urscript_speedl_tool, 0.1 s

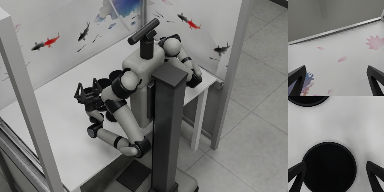R 141 1519 1784, -17 91 39, 91 -1 42, 89. L -266 1214 1254, -8 -86 50, 64 34 69, 89. Base. Camera 1573, 0 72 69, 100 0 0

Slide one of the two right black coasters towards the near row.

speedl(in_tool([0.083, -0.019, 0.054, 0.10, -0.31, -0.16]), a=5) # right
rq_move(3) # right
speedl(in_tool([0.000, 0.000, 0.000, 0.00, 0.00, 0.00]), a=5) # left
rq_move(2) # left
set_base([0.000, 0.000, 0.00])
